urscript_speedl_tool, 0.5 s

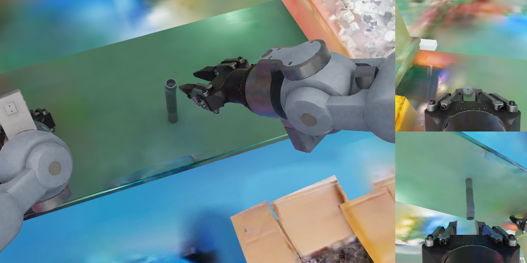R -11 761 492, -54 68 50, -68 0 -73, 32. L -318 892 502, -34 69 64, 89 1 46, 18. Camera 911, 0 88 47, 100 0 0

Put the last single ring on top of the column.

speedl(in_tool([0.052, -0.182, -0.035, 0.29, 0.01, 0.28]), a=5) # right
rq_move(173) # right
speedl(in_tool([0.086, 0.126, -0.169, -0.29, 0.00, 0.27]), a=5) # left
rq_move(227) # left
